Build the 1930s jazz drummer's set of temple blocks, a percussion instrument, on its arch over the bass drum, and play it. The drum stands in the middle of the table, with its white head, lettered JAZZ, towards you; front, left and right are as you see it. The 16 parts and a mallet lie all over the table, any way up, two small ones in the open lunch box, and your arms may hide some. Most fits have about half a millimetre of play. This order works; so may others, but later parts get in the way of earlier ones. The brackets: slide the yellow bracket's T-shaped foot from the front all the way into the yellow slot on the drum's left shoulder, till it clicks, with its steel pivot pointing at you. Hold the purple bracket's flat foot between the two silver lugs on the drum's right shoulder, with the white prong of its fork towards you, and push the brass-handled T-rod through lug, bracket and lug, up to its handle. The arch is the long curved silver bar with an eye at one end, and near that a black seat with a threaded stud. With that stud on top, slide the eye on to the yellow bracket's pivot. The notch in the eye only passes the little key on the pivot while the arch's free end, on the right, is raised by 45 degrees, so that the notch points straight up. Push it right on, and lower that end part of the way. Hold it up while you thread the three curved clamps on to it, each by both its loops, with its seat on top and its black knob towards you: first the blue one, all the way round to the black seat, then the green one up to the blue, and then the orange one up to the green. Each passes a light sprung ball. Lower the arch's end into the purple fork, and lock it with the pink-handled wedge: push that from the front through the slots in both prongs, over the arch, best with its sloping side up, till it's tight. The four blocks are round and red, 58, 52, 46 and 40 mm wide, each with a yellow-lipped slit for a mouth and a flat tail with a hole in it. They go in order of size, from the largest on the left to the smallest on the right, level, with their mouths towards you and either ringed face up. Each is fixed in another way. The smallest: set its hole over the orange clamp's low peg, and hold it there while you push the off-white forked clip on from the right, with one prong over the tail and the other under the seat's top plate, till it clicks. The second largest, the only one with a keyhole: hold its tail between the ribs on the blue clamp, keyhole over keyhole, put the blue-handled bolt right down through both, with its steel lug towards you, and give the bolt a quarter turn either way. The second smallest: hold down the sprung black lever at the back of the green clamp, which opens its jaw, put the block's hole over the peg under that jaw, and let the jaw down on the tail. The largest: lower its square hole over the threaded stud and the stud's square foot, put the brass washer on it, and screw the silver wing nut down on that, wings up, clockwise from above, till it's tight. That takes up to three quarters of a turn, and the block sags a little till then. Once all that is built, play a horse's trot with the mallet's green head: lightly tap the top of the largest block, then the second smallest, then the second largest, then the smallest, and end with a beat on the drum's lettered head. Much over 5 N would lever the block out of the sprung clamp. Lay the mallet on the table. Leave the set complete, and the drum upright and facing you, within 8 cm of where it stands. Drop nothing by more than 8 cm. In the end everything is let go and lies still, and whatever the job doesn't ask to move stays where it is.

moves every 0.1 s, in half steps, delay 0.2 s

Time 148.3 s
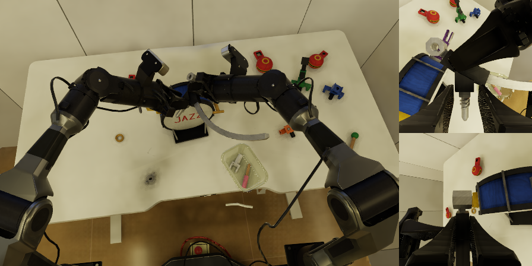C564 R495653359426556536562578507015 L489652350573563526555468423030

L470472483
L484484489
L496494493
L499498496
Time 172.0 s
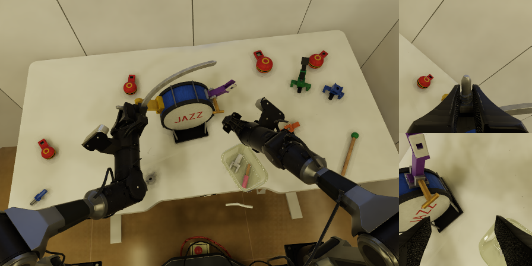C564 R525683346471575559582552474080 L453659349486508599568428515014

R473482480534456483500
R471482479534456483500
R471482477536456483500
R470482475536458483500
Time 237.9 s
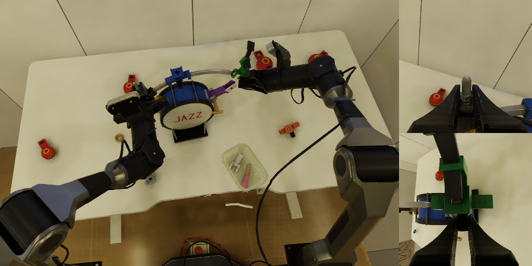C564 R528671374430564531570569518012 L459659364481515597593470523014

R490490493502502492490
R489492495501502490490
R491492495501502490490
R494492498502502492490
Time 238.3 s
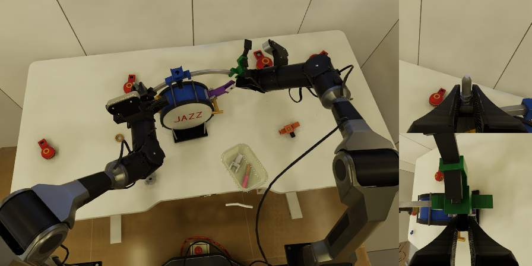C564 R526669373433567532573565519012 L459659364481515597593470523014

R496496499
R496496499
hold
hold
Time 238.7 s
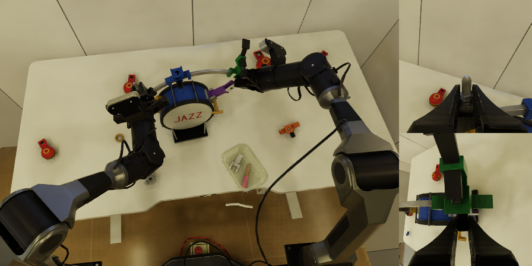C564 R525668373435568533576563519012 L459659364481515597593470523014

hold
R490494499502498494490
R482488499503498488490
R476484497504498485490
R473482494505500483490
R473484492505500483490
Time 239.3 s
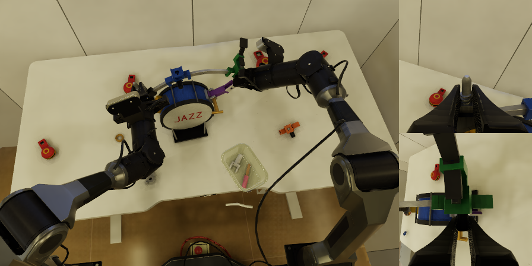C564 R523667373438571533579558521012 L459659364481515597593470523014

R475486493505502483490
R487492496503502488490
R494498498502502494490
hold
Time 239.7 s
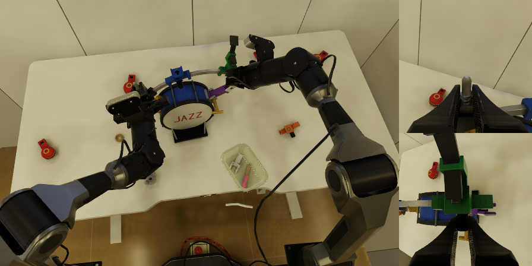C564 R519664372445576535584550523012 L460659364481515597593470523014

hold
hold
R498500501501500496490
R492496500504500493490
R488494499505500491490
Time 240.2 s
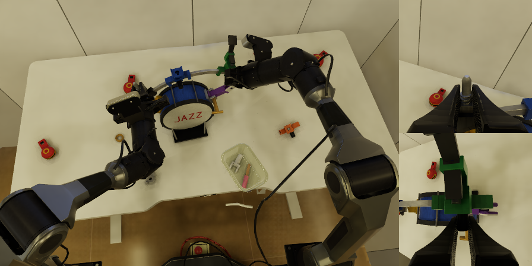C564 R519664372446576536584549523012 L460659364481515597593470523014

R486494498505502489490
R486494498505502489490
R486494498503502490490
R486494498503500490490
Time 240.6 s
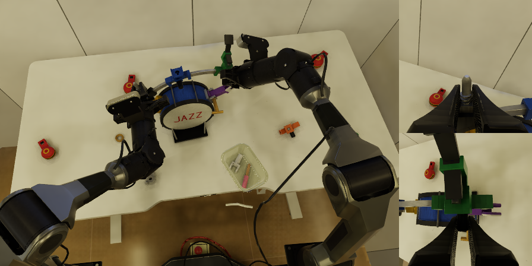C564 R517663371451578538587543524012 L460659364481515597593470523014

R486494498503500490490
R488496499501500490490
R487496496501500490490
R488498497500500494490
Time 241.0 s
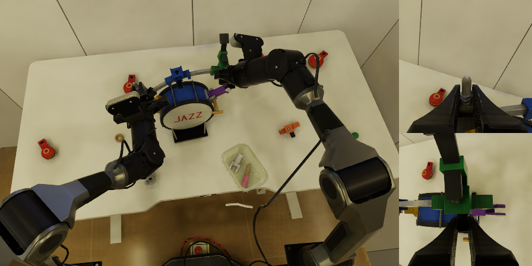C564 R515661371455580540589538524012 L459659364481515597592469523014

R492502498
R494504498
R496504499
R496504499
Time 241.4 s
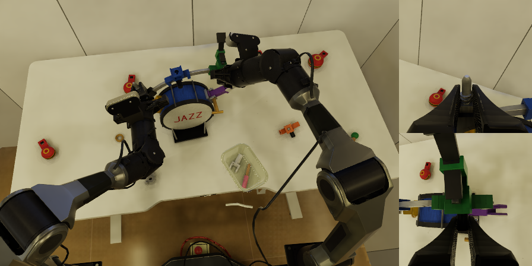C564 R514661371458581541590535524012 L459659364481515597592469523014

R498506499
R498506499
R498504499
R498504499
R498504499
R498504499
R498504499
R498504499
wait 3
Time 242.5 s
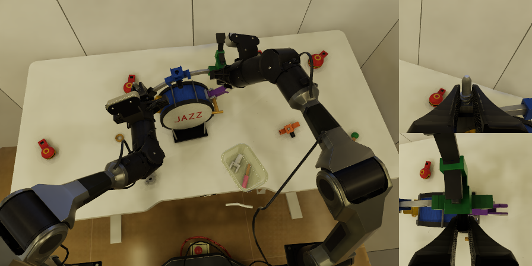C564 R513661370458581540590535524012 L459659364481515597593470523014

hold
R494500500502496499514
R488498497502494499505
R485496496502494499500
R487498496502494499500
R487500496
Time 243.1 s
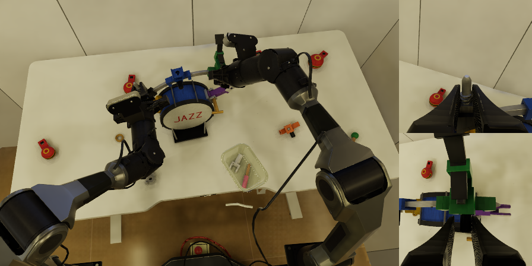C564 R512660370457581541590535526018 L460659364481515597593471522014

R487502496502494499500
R487502496502494501500
R483500493502494501500
R481498493504494501500
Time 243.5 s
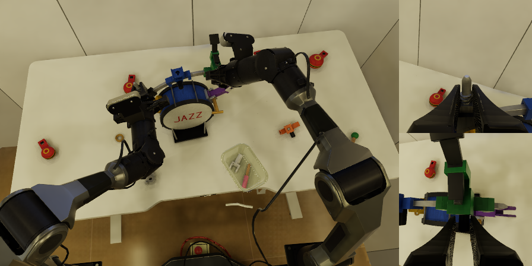C564 R510659370456580541589534529017 L460659364481515597593471522014

R479498494504494501500
R479498494504494501500
R479498494504494501500
R482496497504494501500
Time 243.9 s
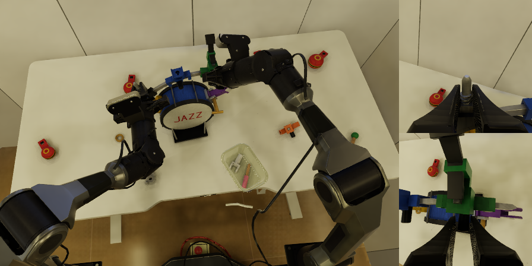C564 R507659368455580540588533533017 L460659364481515597593471522014

R482496497504494501500
R485498500
R486500498503496503500
R484500497503496503500
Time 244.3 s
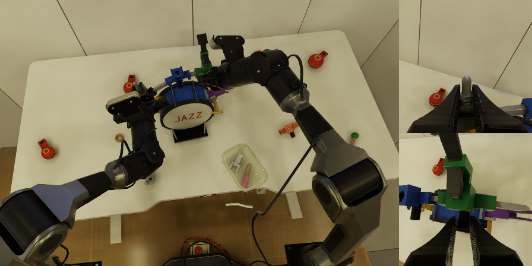C564 R504658367454579540587533536017 L459659364481515597593470523014

R484502497504496501500
R482502497504496501500
R482504497504494501500
R486504498
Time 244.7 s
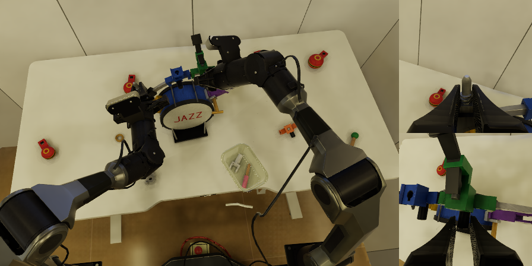C564 R502657366452578541586533539017 L459659364481515597593470523014

R486506498502496501500
R484506497502496501500
R482506497502494501500
R482504497504494501500
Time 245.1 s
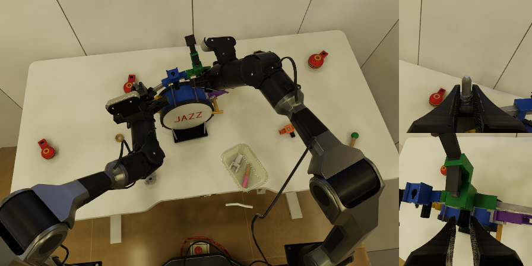C564 R499657365450577540585532542017 L459659364481515597593470523014

R484502499504494501500
R485504500
R485504500501496502500
R480504498501496502500
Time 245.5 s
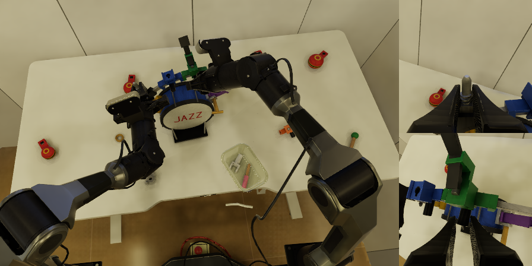C564 R497657365449577540583532545017 L459659364481515597593470523014

R476504497503494503500
R473504494503492503500
R475502493504492501500
R480502496502494501500
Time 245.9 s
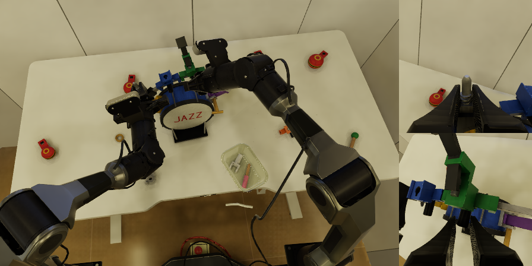C564 R494657364448576539582531548017 L459659364481515597593470523014

R484504499502496501500
R485506500502496501500
R486506498502496501500
R488504499
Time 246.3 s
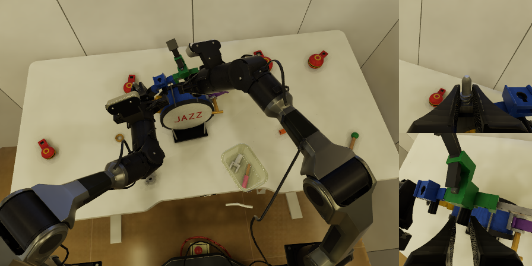C564 R491657363447575538580531551017 L459659364481515597593470523014

R488504499
R488504499
R488504499
R488504499
R488504499
R490504499
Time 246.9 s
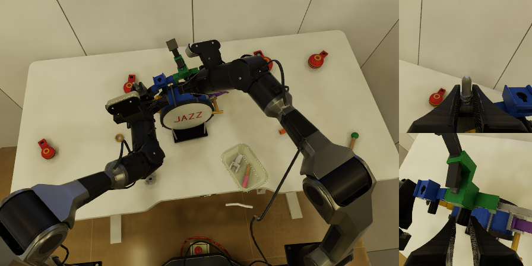C564 R491657363447575538580530552017 L459659364481515597593470523014

R492502498
R492500498
R492500498
R499498487499498502507
R509496477499498502507
R533496466500500500526
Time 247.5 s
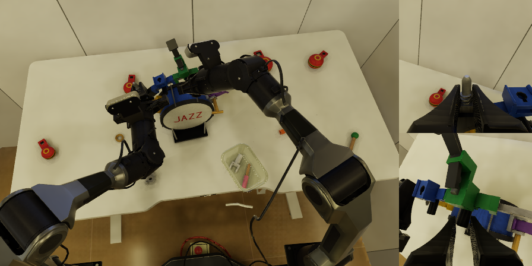C564 R491658363446575538580530552020 L459659364481515597593470523014

R559494455503504497523
R583494466507510492511
R597496482512514489500
R607502496515518485500
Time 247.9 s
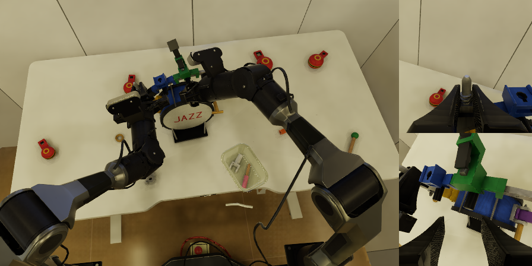C564 R494657356446575538579530553046 L460659364481515597593471522014

R616508502516520482500
R618510503516520482500
R616510502513520483500
R589506503510518488500
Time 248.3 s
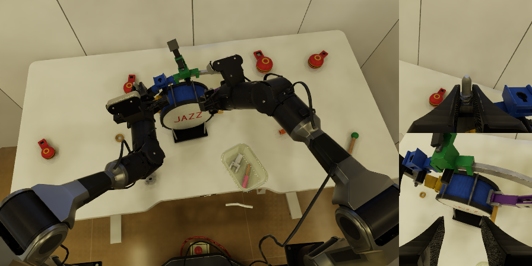C564 R509658354455575548584519550046 L460659364481515597593471522014

R589506501510516486500
R598506499512518487500
R611508497513520485500
R588506498510518488500
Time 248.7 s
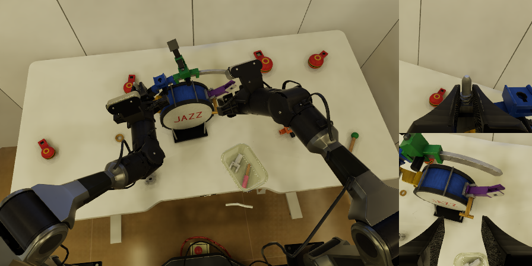C564 R521659354463575555588511546046 L460659364481515597593471522014

R588506498510518486500
R597508497511518484500
R612510495513520485500
R588508496510516488500
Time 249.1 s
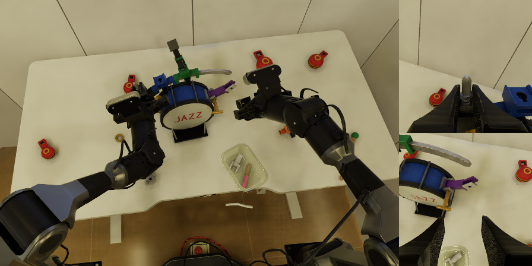C564 R533660354472573562592501540046 L460659364481515597593471522014

R587508494510516486500
R593508494513516485500
R609508492513518483500
R588508492510516486500
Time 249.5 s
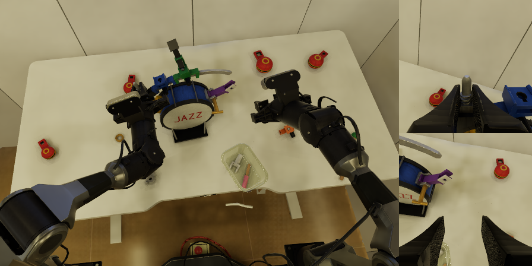C564 R545661353481571568594494533046 L460659364481515597593470522014

R586506491510516486500
R593508489511516484500
R607510489513518483500
R584508489510514486500
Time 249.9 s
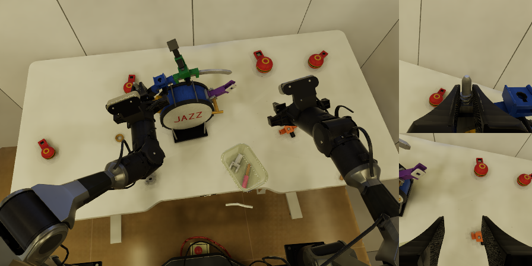C564 R557662353490567573596486526046 L459659364481515597593470523014

R583512495511514484500
R587516500509516482500
R601522502510518480500
R577516499506514485500
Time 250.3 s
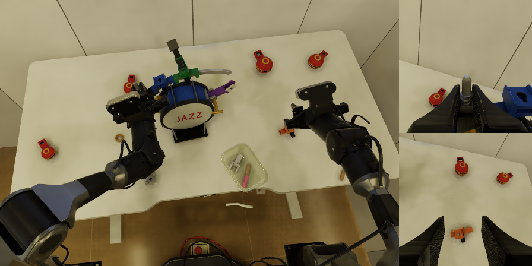C564 R570663354500563578596477518046 L459659364481515597593470523014

R569530505506512485500
R571546512505510483500
R582558518504510480500
R566546511502508486500
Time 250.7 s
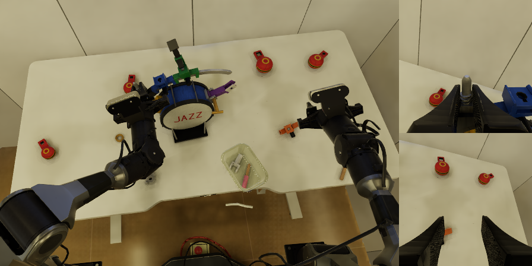C564 R580666356509558581594468512046 L459659364481515597593470523014

R563548506502506486500
R565558504504504487500
R574570505503502484500
R556554500501502488500
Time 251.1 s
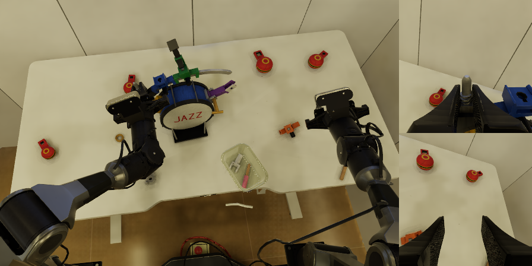C564 R590673359516554583591460509046 L459659364481515597593470523014

R538560492501494496500
R527574485501488502500
R522582481500486506500
R497582474497482516500
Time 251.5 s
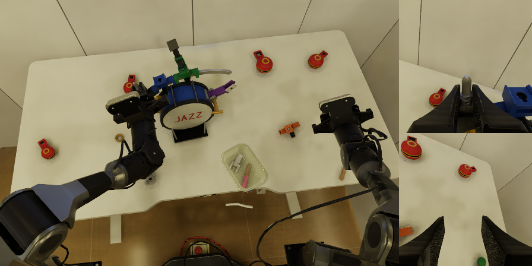C564 R596682361515551585589455511046 L459659364481515597593470523014

R478578467495478524500
R474562468493482523500
R464558458490480528500
R459556453489482532500
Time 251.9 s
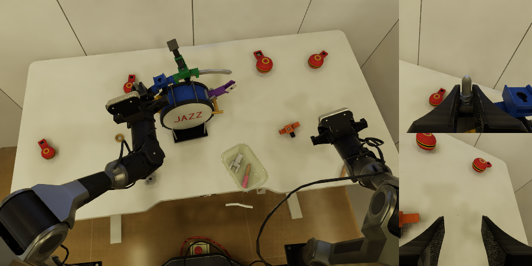C564 R593694358500552585590463523046 L459659364481515597593470523014

R467548457490486528500
R467540457488488526500
R472532459489492524500
R474530459487492523500
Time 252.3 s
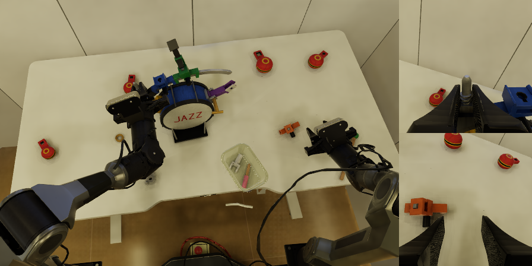C564 R586700354483553583591476534046 L459659364481515597593470523014

R478528460488494519500
R483524464489496518500
R487522467489498516500
R490520470492500514500
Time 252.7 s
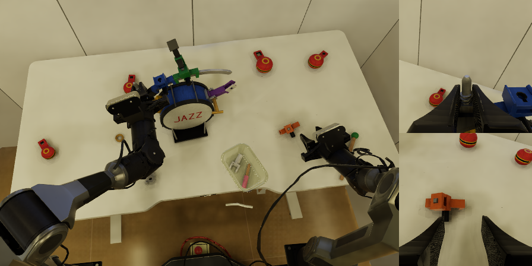C564 R582702350473554580591486540046 L459659364481515597593470523014

R489518472492500514500
R489518472490498514500
R490518470490498512500
R493516473491500510500
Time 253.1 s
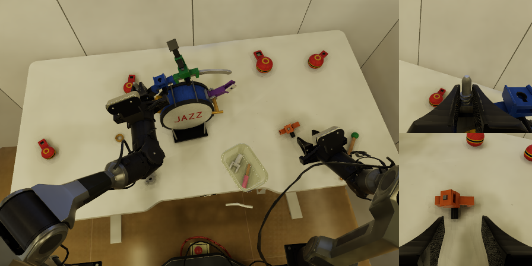C564 R580703348469554578590492542046 L459659364481515597593470523014

R498512479494502507500
R501510482494504507500
R503510482494504505500
R503510482494504505500
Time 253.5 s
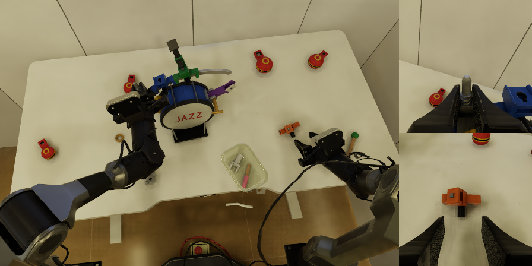C564 R578704347466554577590494544046 L459659364481515597593470523014

R503512482493504504500
R505512483493506504500
R505512483493504504500
R504512480493504504500
R503512482493504504500
R505512483493506504500
R505510483493506504500
R506512481493504504500
R505512483493504504500
R505510483495504503500
R505510483495504503500
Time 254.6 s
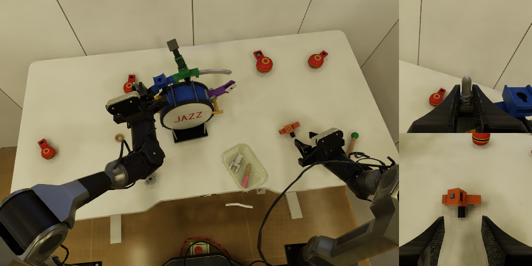C564 R578704347466554577590495544046 L459659364481515597593470523014

R505512483493504502500
R503512482493504504500
R503512482493504504500
R503512482493504504500
R503512482495504503500
R505512483495504503500
R503512482493504502500
R505510483494504505500
R505510483494504505500
R501518488496504505500
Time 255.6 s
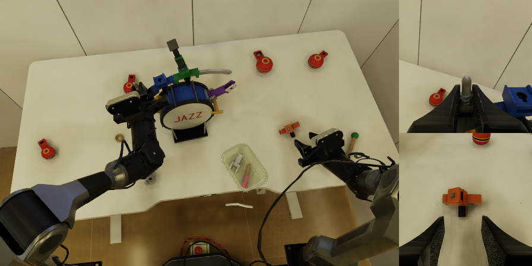C564 R578704347466554577590495544046 L459659364481515597593470523014

R497528495498502506500
R493538504502502507500
R492542512507502506500
R495530509507502506500
R496520513
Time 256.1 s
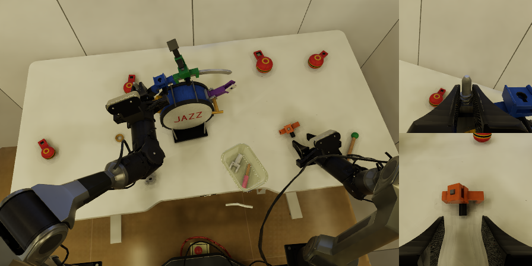C564 R577709348464552577590497544046 L459659364481515597593470523014

R497516516
R499512512
R499510510
R500510508
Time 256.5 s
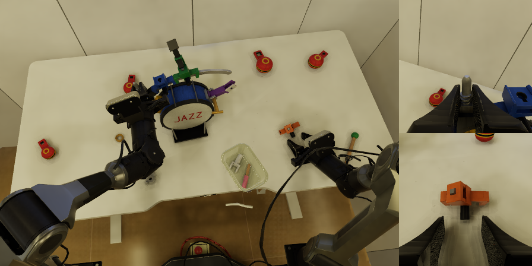C564 R575712352463550579590497544046 L459659364481515597593470523014

R500510508
R502510507
R502510507
R502510507
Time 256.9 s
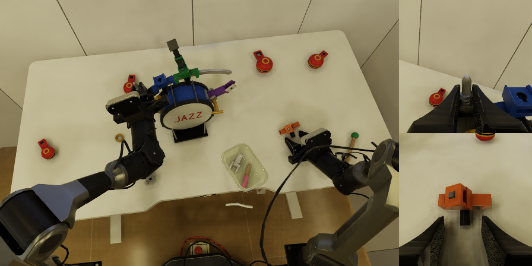C564 R574714354463550579590497544046 L459659364481515597593470523014

R503506503
R505506497
R506506493498502501460
R506506493498502501460
